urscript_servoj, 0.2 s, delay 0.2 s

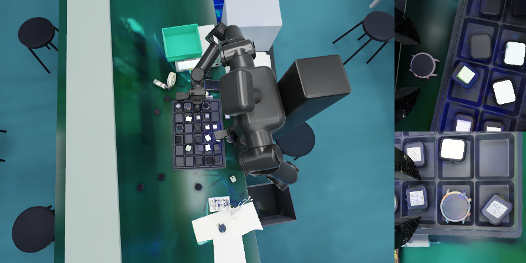R joints 9 -54 35 -116 -107 37 -65, 172 -234 38, -1 0 -100, -11 -99 0, 54. L joints 35 19 -46 -121 66 34 78, -11 15 53, 0 0 -100, 10 -99 0, 66. Camera 266 296 1483, -4 -24 -97, -99 16 1
servoj([0.1615, -0.9384, 0.6089, -2.0231, -1.8641, 0.6441, -1.1379]) # right
rq_move(123) # right
servoj([0.6178, 0.3324, -0.8062, -2.1114, 1.1510, 0.5878, 1.3686]) # left
rq_move(95) # left

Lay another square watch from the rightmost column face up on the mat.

servoj([0.1497, -0.9166, 0.6228, -1.9839, -1.8371, 0.6509, -1.1138]) # right
rq_move(130) # right
